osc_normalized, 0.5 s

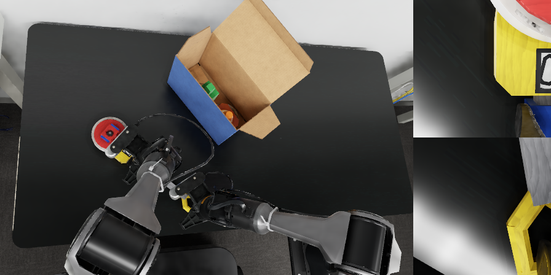R 162 11 20, 4 6 -100, 50 -86 -4, 0. L 306 153 19, 18 17 -97, 71 -71 1, 27. Camera 163 197 850, 22 -27 -94, -12 -96 25

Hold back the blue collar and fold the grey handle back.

[0.282, -0.191, 0.001, 0.005, -0.008, 0.010, 1.00, -0.022, -0.011, -0.006, -0.001, -0.002, 0.004, 1.00]
